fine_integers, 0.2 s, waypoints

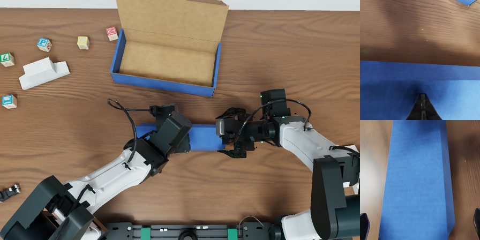R 278 -99 65, 11 73 -68, 98 3 19, 92. L 278 25 70, 48 -29 -83, 2 -94 34, 0. Camera 40 41 903, 32 -2 -95, 0 -100 2
27828,-9896,6463,-16845,-18965,-9277,9248,27810,2528,6973,27175,1530,6973,0

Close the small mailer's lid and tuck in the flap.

27441,-9408,5193,-17233,-18832,-8829,9380,27925,2335,7055,27187,1404,6845,0
